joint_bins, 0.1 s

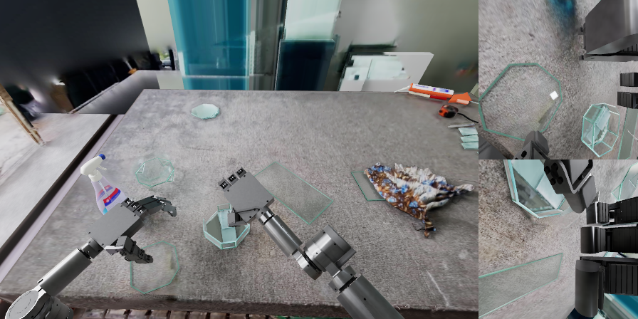R joints -96 118 -123 82 118 -10 10, 494 11 143, 42 6 -91, -89 -15 -42, 0, tips -61 -86 116, -59 -93 117, -31 -93 95, -6 -90 65. L joints -64 -90 -113 103 -109 -58 -80, 393 261 102, -6 -35 -94, 99 -15 -1, 123, tips -62 49 146, -92 187 127, -70 213 122, -11 105 32. Torso joints 88. Base. Camera 58 1 730, 73 0 -69, 0 -100 -1

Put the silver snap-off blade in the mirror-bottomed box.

130 129 130 125 128 126 128 0 128 128 128 128 128 128 128 128 128 128 128 128 128 128 128 128 128 128 128 245 128 128 128 128 128 128 128 128 128 128 128 128 128 128 128 128
